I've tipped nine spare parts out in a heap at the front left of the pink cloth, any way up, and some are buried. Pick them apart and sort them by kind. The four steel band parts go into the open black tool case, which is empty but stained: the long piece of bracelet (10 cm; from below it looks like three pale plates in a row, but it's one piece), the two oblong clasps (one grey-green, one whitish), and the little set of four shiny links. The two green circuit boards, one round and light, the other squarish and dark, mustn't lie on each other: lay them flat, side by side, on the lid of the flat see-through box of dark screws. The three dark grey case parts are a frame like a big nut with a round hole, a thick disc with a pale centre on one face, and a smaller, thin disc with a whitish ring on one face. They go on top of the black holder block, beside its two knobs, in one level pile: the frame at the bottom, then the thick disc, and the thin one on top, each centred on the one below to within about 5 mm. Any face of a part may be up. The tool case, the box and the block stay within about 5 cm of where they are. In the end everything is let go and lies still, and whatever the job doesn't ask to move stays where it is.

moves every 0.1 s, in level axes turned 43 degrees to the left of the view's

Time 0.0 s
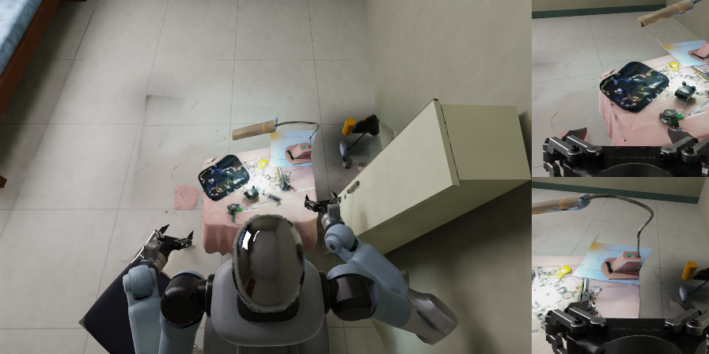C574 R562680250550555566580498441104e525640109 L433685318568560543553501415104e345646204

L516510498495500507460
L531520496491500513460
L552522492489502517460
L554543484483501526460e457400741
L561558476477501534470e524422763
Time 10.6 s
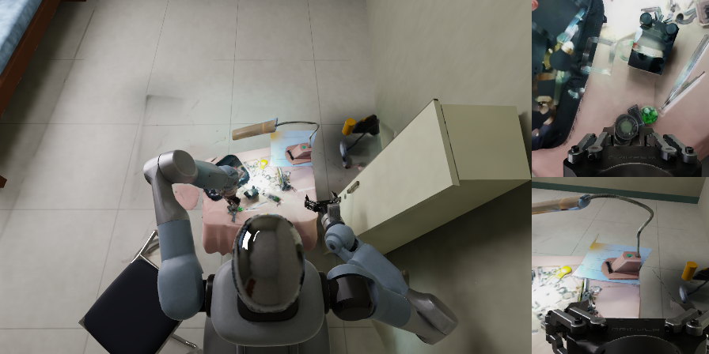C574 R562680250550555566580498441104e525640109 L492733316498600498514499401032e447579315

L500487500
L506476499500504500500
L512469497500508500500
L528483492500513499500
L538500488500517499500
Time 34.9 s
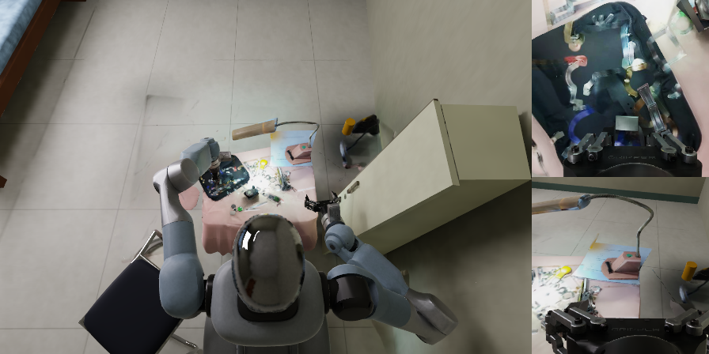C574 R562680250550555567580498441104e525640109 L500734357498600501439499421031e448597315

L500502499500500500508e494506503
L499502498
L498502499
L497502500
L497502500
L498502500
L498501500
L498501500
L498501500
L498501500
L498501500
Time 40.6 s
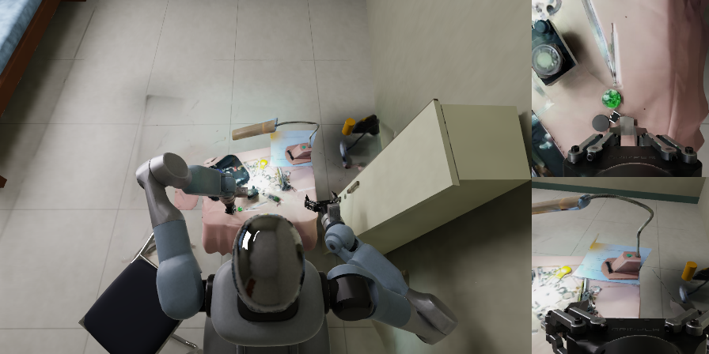C574 R562680250550555567580498441104e525640109 L486736313498600500432499427017e441582318

L499487500
L507476508
L515469515
L530478533
L541490544
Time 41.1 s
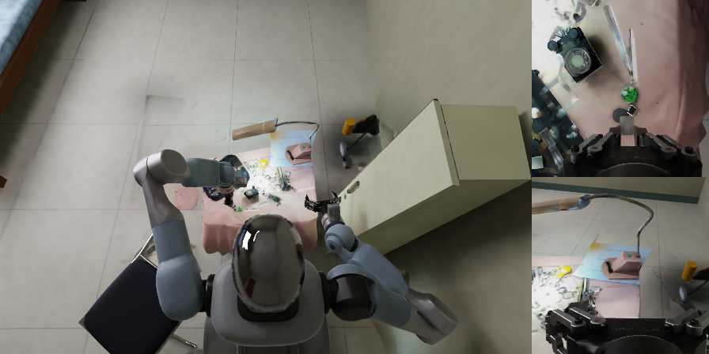C574 R562680250550555567580498441104e525640109 L490727319496600499432497427017e441576317

L545497550
L545498551
L544500551e516538496
L543501551e515546495
L535508536
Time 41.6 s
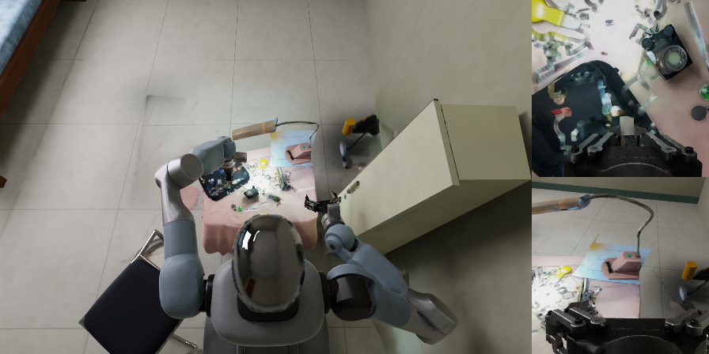C574 R562680250550555567580498441104e525640109 L512728344496600500431497427017e451592313

L527512525
L513509512
L506502506
L502498502
L502498500
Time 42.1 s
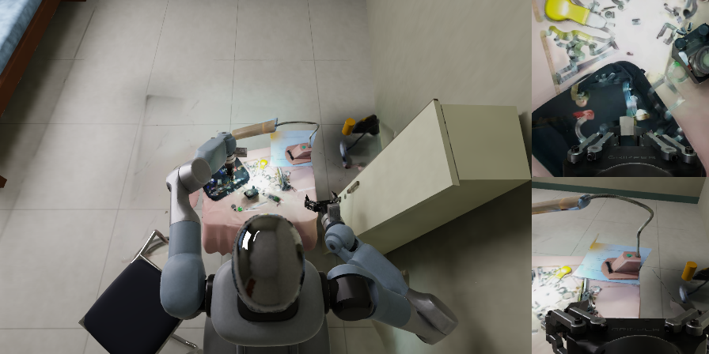C574 R562680250550555567580498441104e525640109 L516731348497600500432498427018e455601310

L502498499
L502498499
L502498499
L502498499
L502498499
L502499499
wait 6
L500507500
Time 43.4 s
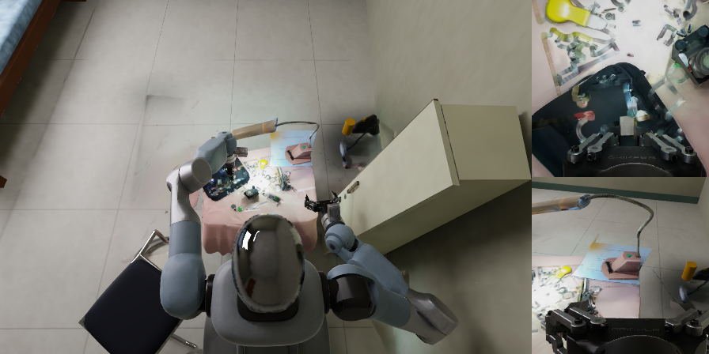C574 R562680250550555567580498441104e525640109 L517731348497600500432499427018e455601310

L500514500
L499513499
L499508500
L500502502501500500514
L500501502501500500511e495507503
